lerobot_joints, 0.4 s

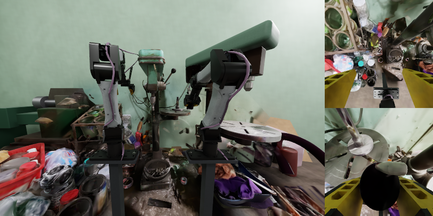R joints -1 65 55 -33 -1 -1, 334 -221 588, 74 2 -68, 1 -100 -1, 51. L joints 13 78 98 -83 5 11, 276 272 680, 46 2 -89, 3 -100 -1, 94. Camera -416 2 655, 99 0 -12, 0 -100 0
{"right_j1.pos": -0.9, "right_j2.pos": 64.7, "right_j3.pos": 54.7, "right_j4.pos": -32.7, "right_j5.pos": -1.4, "right_j6.pos": -0.6, "right_grip.pos": 54, "left_j1.pos": 13.3, "left_j2.pos": 77.5, "left_j3.pos": 97.6, "left_j4.pos": -83.0, "left_j5.pos": 5.0, "left_j6.pos": 10.8, "left_grip.pos": 100}

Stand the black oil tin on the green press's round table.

{"right_j1.pos": 9.7, "right_j2.pos": 69.6, "right_j3.pos": 57.7, "right_j4.pos": -24.1, "right_j5.pos": 6.5, "right_j6.pos": 4.6, "right_grip.pos": 31, "left_j1.pos": 13.3, "left_j2.pos": 77.5, "left_j3.pos": 97.6, "left_j4.pos": -83.0, "left_j5.pos": 5.0, "left_j6.pos": 10.8, "left_grip.pos": 100}
